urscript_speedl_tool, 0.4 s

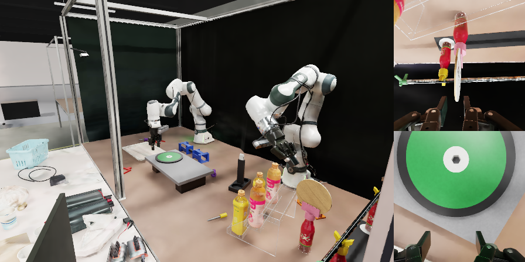R -312 589 1568, 0 100 1, -43 1 -90, 66. L 405 388 852, 41 65 -64, 83 3 56, 27. Camera 755, 0 28 96, 100 0 0

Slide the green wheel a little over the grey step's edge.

speedl(in_tool([0.004, 0.002, 0.058, 0.00, 0.00, 0.00]), a=5) # right
rq_move(64) # right
speedl(in_tool([0.000, 0.000, 0.000, 0.00, 0.00, 0.00]), a=5) # left
rq_move(175) # left
